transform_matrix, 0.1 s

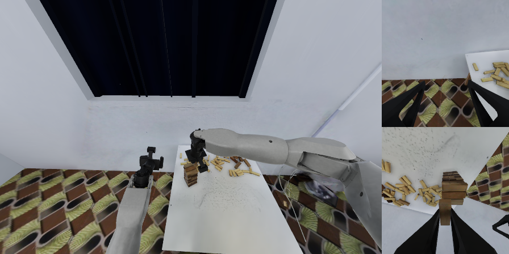R 532 41 218, 11 4 -99, -37 93 0, 21. L 581 303 187, 89 8 -46, 1 -99 -15, 89. Base. Camera 154 61 769, 79 1 -61, 1 -100 0
right matrix: -0.925 -0.366 0.106 0.532 -0.363 0.931 0.043 0.041 -0.114 0.001 -0.993 0.218; gripper: 0.021
left matrix: 0.462 0.009 0.887 0.581 -0.128 -0.989 0.077 0.303 0.877 -0.150 -0.456 0.187; gripper: 0.089
base: 0.000 0.000 0.000

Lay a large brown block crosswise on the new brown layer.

right matrix: -0.925 -0.365 0.105 0.533 -0.362 0.931 0.043 0.041 -0.113 0.002 -0.994 0.210; gripper: 0.000
left matrix: 0.461 0.010 0.887 0.581 -0.127 -0.989 0.077 0.302 0.878 -0.148 -0.455 0.186
